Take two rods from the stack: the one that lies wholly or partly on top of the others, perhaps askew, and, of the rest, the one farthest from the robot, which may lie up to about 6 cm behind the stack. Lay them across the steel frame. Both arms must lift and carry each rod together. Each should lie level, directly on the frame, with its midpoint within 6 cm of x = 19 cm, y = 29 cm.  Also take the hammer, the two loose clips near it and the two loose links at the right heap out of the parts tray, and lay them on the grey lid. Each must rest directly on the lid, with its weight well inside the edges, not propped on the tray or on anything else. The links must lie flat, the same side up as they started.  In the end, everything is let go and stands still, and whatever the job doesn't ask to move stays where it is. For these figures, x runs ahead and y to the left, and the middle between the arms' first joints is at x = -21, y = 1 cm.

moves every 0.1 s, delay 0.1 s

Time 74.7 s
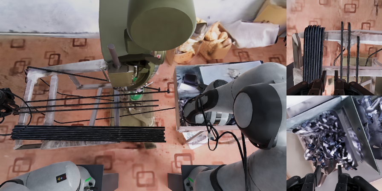C568 R578750324501600501593500463036e574584274 L354700313500600500494500600019e415574229

R499508495
R500506496
R500505497
R500505497
R500505497
R499505497
R499505497
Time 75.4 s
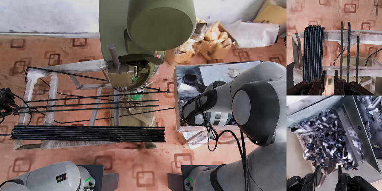C568 R578751324501600501593500464036e574584276 L354700313500600500494500600019e415574229

R499505497
R500504497
R500504498
R500503498
R500503498
R500503498
R500503498
R500503498
R500503498
